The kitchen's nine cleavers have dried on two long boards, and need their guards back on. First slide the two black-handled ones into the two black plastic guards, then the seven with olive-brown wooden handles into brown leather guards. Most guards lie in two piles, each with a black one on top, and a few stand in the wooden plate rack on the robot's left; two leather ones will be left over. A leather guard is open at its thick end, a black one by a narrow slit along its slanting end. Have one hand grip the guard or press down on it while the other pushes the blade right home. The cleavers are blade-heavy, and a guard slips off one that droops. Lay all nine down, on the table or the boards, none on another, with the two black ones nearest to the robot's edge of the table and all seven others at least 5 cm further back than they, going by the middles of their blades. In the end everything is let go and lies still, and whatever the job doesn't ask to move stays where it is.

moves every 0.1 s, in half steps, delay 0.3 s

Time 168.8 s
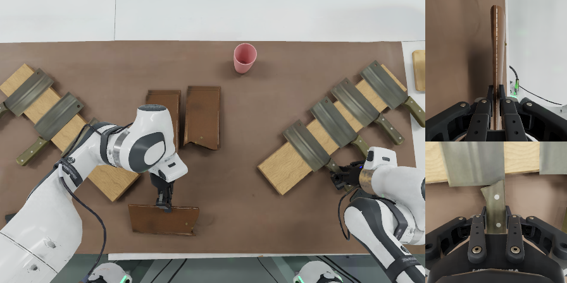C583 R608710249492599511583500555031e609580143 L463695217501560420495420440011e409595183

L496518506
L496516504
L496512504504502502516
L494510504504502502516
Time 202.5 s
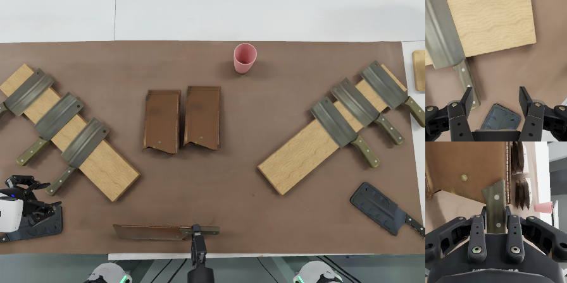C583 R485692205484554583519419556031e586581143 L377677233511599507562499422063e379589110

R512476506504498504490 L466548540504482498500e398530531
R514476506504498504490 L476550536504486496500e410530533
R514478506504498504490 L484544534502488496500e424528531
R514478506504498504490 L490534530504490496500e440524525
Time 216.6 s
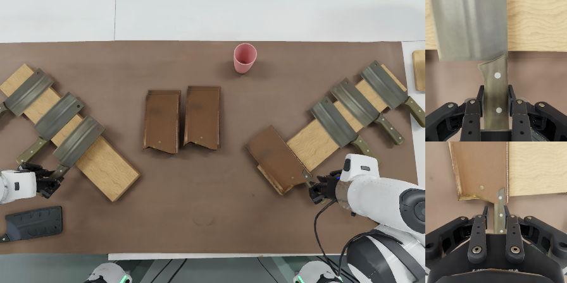C583 R579685241494599508582500557027e638589134 L368700243509599509574499433032e355593125

R490486498 L504502496
R492488498 L504502496
R494490498 L504502496
R492490498 L504502496
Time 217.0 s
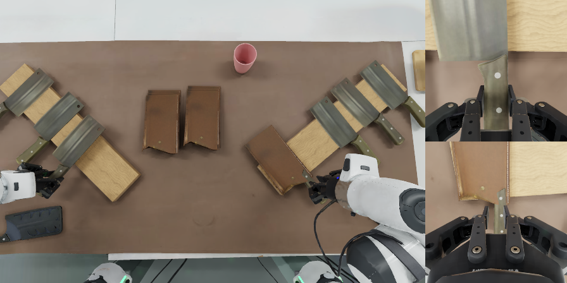C583 R578684241494599508582500558027e638589134 L368700243509599509574499433032e355593124

R492490498 L504502496
R492490498 L504502496
R492490498 L502502496
R492490498 L502502496
R494490498
R496492498
R498496498
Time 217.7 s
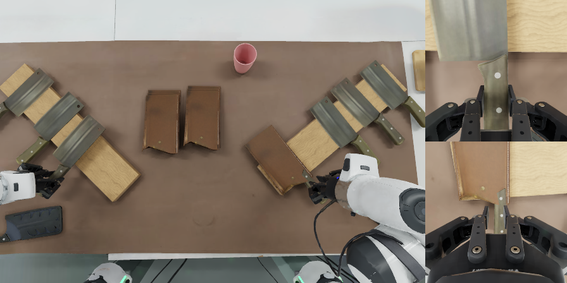C583 R578684241494599508582500558027e639589134 L368700243510599510574499433032e355594124

L498504498
L498502500
L496502500
hold
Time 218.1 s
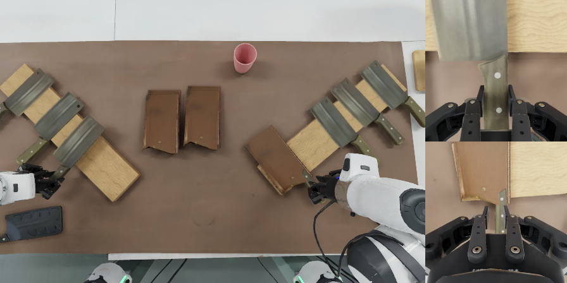C583 R577683241494599509582500557027e639590134 L368700243511599510574499433032e354594123

hold
hold
hold
hold
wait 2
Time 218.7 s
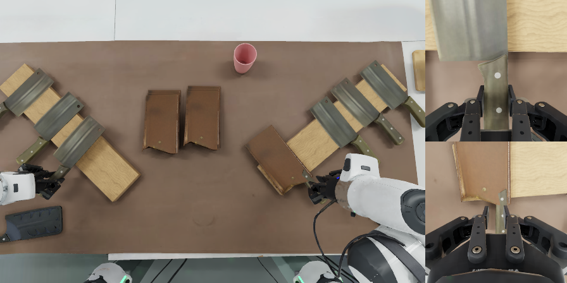C583 R577683241493599509582501557027e639590134 L368700243511599510574498433032e354594123

hold
R500500502e496498502
R498490514e484492508
R494478532498500500500e466482518
R487460554498498502500e440470531
R477446580496494502500e411458547
R465438608496490500500e375446568
R450438633498488498500e339440588
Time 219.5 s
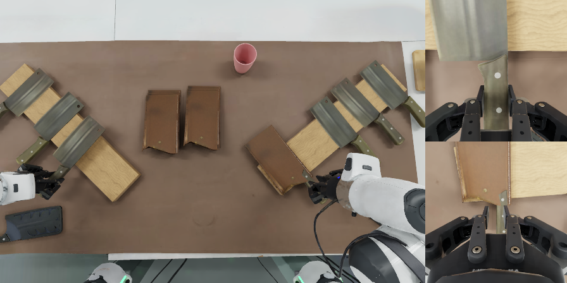C583 R575679243489599509583504556027e637589135 L368700243510599510574499433032e354594123

R428442653500484496500e311444608
R400452665502478496500e291456625
R370466674504472500500e280474639
R340482680508466502500e276500651
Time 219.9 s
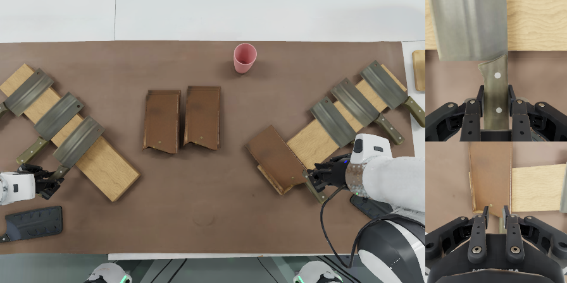C583 R568667254481598508580511559027e627585141 L368700243510599510574499433032e354594123

R314504680510458506500e278526661
R290530673510452512500e288554671
R350546632506464506500e344554636
R339562624508462508500e352574634
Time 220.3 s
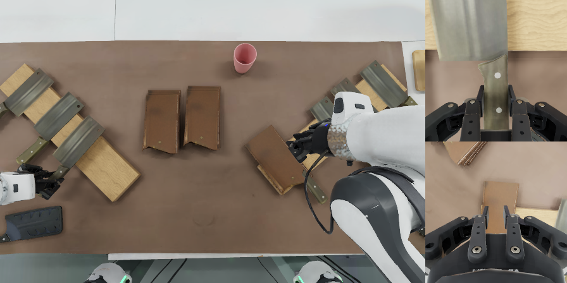C583 R545656274471595510569514571027e604582155 L368700243510599510574499433032e354594123

R313572614510456516500e360594634
R281584609510448526500e362618642
R341586590508460518500e391602617
R341608586508460518500e397620621
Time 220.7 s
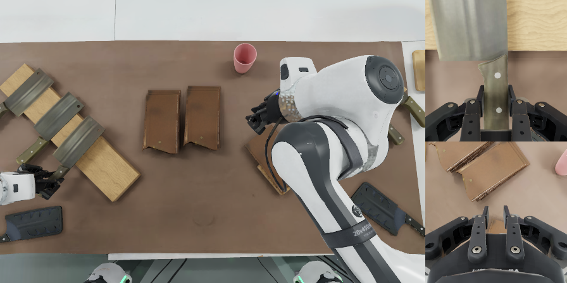C583 R513657290457590506550517585027e581589173 L368700243510599510574499433032e354594123

R335620576510458526500e407636619
R319626564510454534500e413652619
R323638556510454536500e421664617
R341642548510458534500e435668609
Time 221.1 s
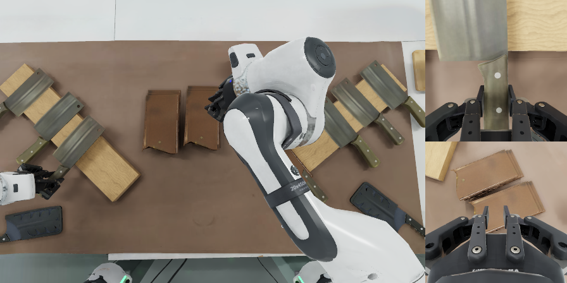C583 R485664297443582500528519594027e567602185 L368700243510599510574499433032e354594123

R368636542508466532500e449662597
R398622535508472528500e465646580
R428604531506478524500e477624564
R458588529504486518500e489598550
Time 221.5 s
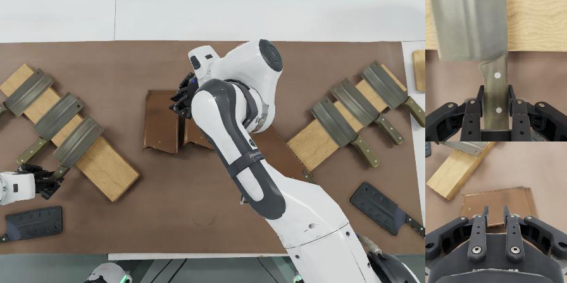C583 R462673299431572492507518598027e559615195 L368700243510599510574499433032e354594123

R482574526502492510500e494572538
R498568526502496506500
R506564524
R508566522
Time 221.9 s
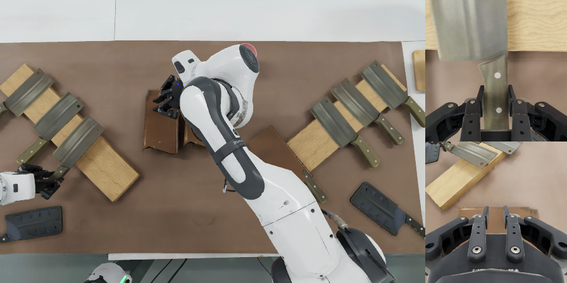C583 R452679299425565488498516599027e556626200 L368700243510599510574499433032e354594123

R510570522
R510572522
R510572522
R510572520
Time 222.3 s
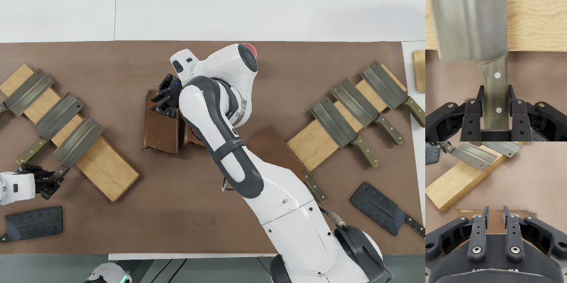C583 R451678300425565488497515599027e556628201 L368700243510599510574499433032e354594123

R510572520
R510574520
R510574520
R510574520
R510568520
R506554516
R500530510
R496512506
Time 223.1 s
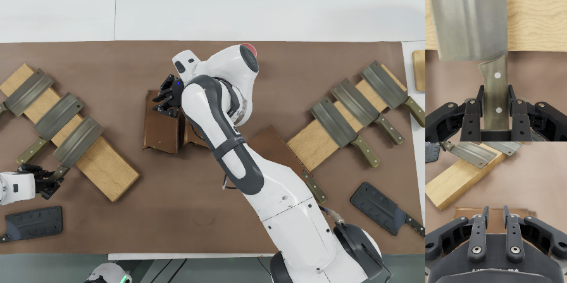C583 R453683301424564487496516599027e556629202 L368700243510599510574499433032e354594123

R494504502
R496506502
R498510502
R498512502
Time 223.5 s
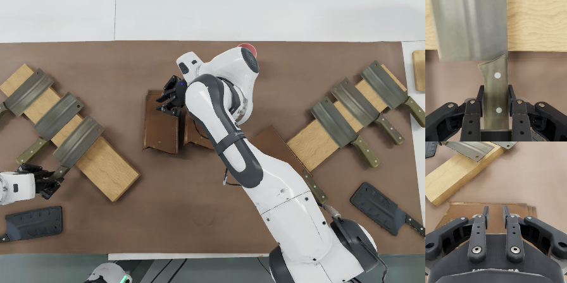C583 R453685302424564487496516599027e556632203 L368700243510599510574499433032e354594123

R498512502
R498510502
R498510502
R498508502
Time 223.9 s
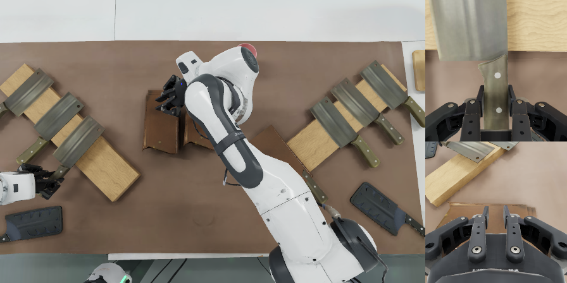C583 R453686302424564487496516599027e556632203 L368700243510599510574499433032e354594123

R498508502
R498506502
R498506502
R498506502
R498526502500500500474 L520494490498496502490
R498544502500500500474 L538488482498492502490
R498550502500500500474 L562478469496488502490
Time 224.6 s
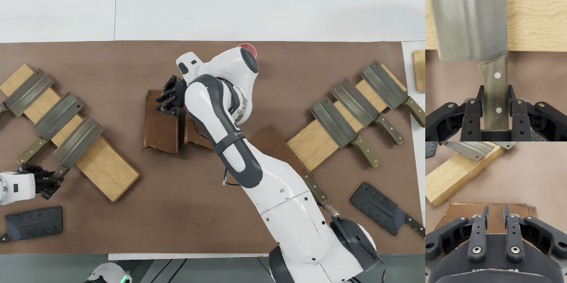C583 R453686302424564487496516599027e556632204 L368700243510599510574499433032e354594123

R500548502500500500491 L573470457494486502490
R500540500 L577466447494484502490
R502522500 L553474455494488500490
R502516500 L555474453494486498490
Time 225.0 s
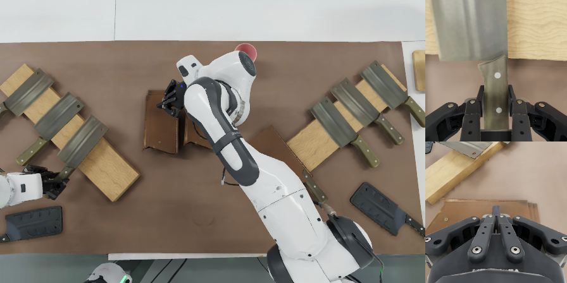C583 R453694302425564487497516599001e555635204 L377698240508599509578500438032e355594121

R502514500 L561474449494484498490
R502518500 L575470443492482496490
R502516500 L565474449492486496490
R502518498 L569476447490486496490
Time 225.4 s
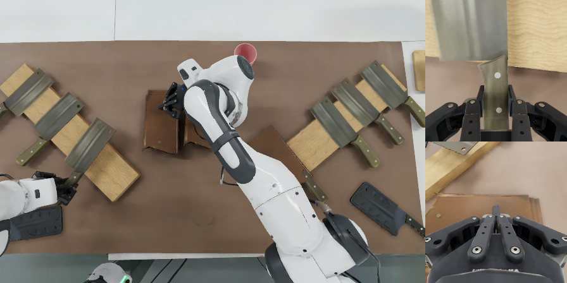C583 R452698302425564487497516599001e555636204 L386694236505599509583501444032e356594118

R502518500 L571476443490484496490
R502520500 L581474439488482496490
R504516500 L567478447490486496490
R504516500 L569478447490484496490
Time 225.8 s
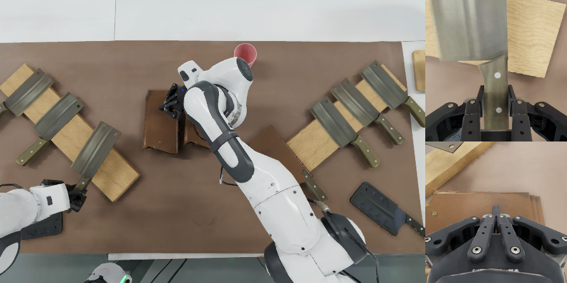C583 R452700302425564487497516599001e554637205 L395691232504600508586501449032e356595115

R504516500 L575478443490484496490
R502518498 L585478439488482496490
R502516498 L573482445488486496490
R502514498 L575484445488486498490
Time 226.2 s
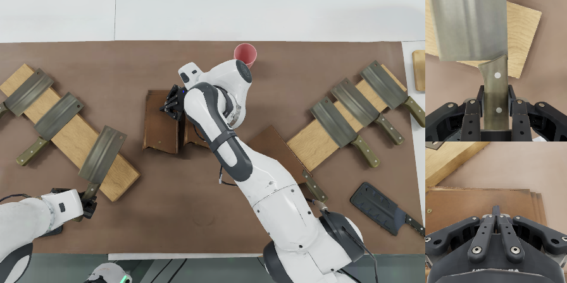C583 R452703302425564487497516599001e554639205 L404687227503600507590500457032e357596113

R504514500 L579486443488486498490
R504516500 L589484437486484498490
R504518500 L575488445488488498490
R504516500 L575486443488486498490
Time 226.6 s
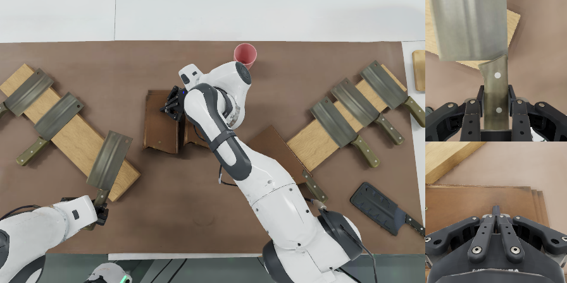C583 R452705302424564487497516599001e554639205 L414684221503600506594499465032e358595112

R504516500 L577486443486484498490
R504516498 L587484439484484498490
R504516498 L571486447486488500490
R504516498 L573484449486488502490
